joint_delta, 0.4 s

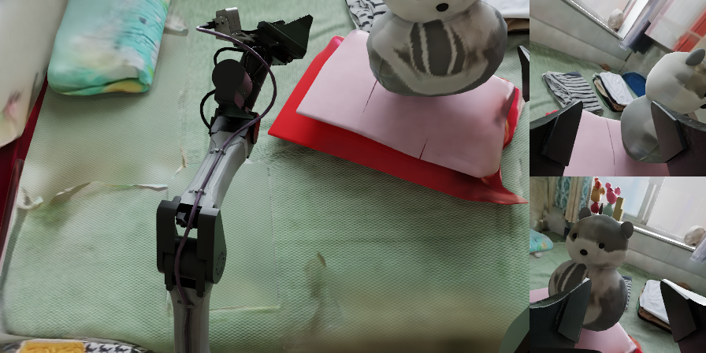R joints -28 101 83 54 -48 9, 496 -344 454, 83 40 40, 29 -91 31, 87. L joints -10 132 113 40 14 -42, 657 55 365, 86 -38 35, -52 -65 56, 86. Camera 0 -3 960, 47 13 -87, 6 -99 -12

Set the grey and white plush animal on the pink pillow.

done
